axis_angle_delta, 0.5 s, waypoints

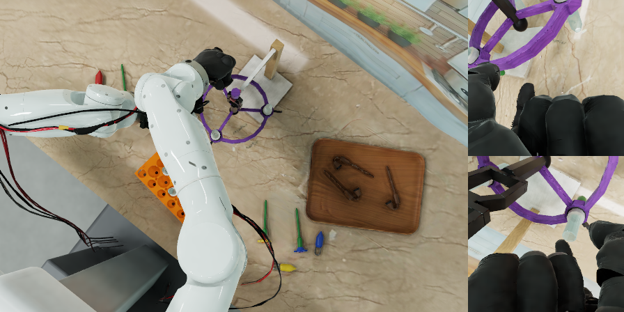R 574 96 165, -6 2 -100, -97 25 7, 30, tips -30 -115 188, -11 -157 200, -24 -119 109, -11 -114 98, 0 -120 88. L 497 116 106, 70 -71 -6, -6 2 -100, 30, tips -44 133 201, -34 164 195, -32 128 106, -16 126 95, -5 130 83. Camera 352 -123 1292, 9 6 -99, 61 -79 0

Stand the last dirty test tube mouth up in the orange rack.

right position: 0.0 0.0 0.0; gripper: 3.2; thumb: 0.1 -0.1 0.0; index: 0.0 0.0 0.0
left position: 2.5 -0.6 -0.1; rotation: 0.60 -0.17 0.78 0.6; gripper: 3.2; thumb: 0.0 0.0 0.0; index: 0.0 0.0 0.0
